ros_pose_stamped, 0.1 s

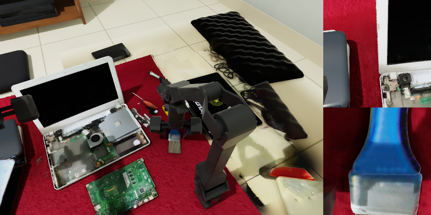R 240 -240 20, -1 0 -100, -49 -87 1, 68. L 354 219 284, 76 -2 -65, -4 -100 -1, 86. Camera -127 -5 707, 58 -28 -77, -44 -90 0
right_pose: {position: {x: 0.2402, y: -0.2398, z: 0.0203}, orientation: {x: 0.967, y: -0.254, z: -0.005, w: 0.002}}
right_gripper: {position: 0.0678}
left_pose: {position: {x: 0.3540, y: 0.2189, z: 0.2839}, orientation: {x: 0.909, y: -0.020, z: 0.416, w: 0.003}}
left_gripper: {position: 0.0858}

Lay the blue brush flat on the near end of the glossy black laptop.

right_pose: {position: {x: 0.2406, y: -0.2401, z: 0.0140}, orientation: {x: 0.967, y: -0.253, z: -0.005, w: 0.002}}
left_pose: {position: {x: 0.3542, y: 0.2189, z: 0.2842}, orientation: {x: 0.909, y: -0.020, z: 0.417, w: 0.004}}
left_gripper: {position: 0.0860}
